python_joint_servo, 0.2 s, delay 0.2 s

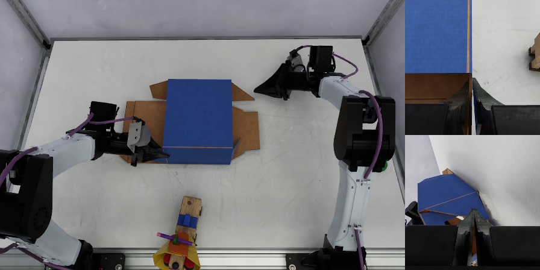R joints -2 138 97 -12 -56 41, 515 -170 53, 37 82 -44, -15 -42 -90, 0. L joints -9 100 46 -10 74 63, 285 108 81, -2 -97 -25, -100 2 0, 3. Camera -25 -3 869, 42 1 -91, 0 -100 -1
right.servo_j([-0.040, 2.403, 1.692, -0.203, -0.977, 0.707])
right.gripper.move(0.000)
left.servo_j([-0.149, 1.742, 0.810, -0.182, 1.289, 1.104])
left.gripper.move(0.003)

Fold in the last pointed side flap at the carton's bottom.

right.servo_j([0.022, 2.298, 1.483, -0.062, -0.933, 0.815])
left.gripper.move(0.000)
